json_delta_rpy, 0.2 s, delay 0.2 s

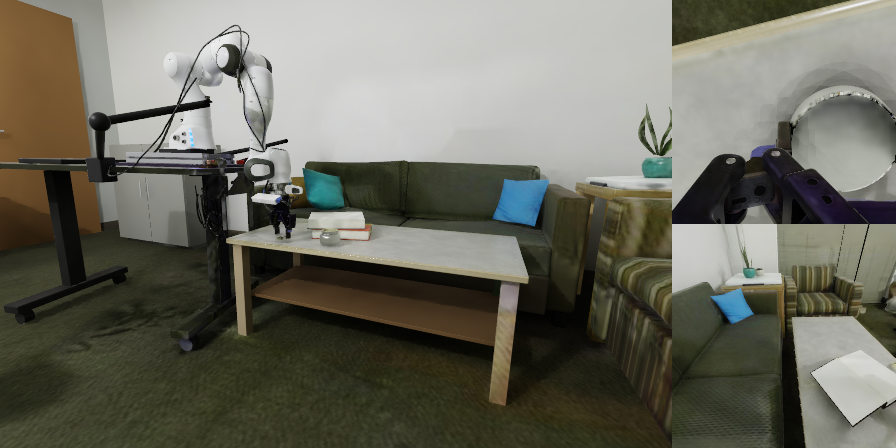R 431 -107 22, 0 1 -100, -91 42 0, 63. Camera 970 -1332 329, -24 95 -19, 97 25 0

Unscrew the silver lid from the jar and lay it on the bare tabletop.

{"arm": {"position": {"x": 0.1, "y": -0.1, "z": 0.4}, "grip": 0.26}}
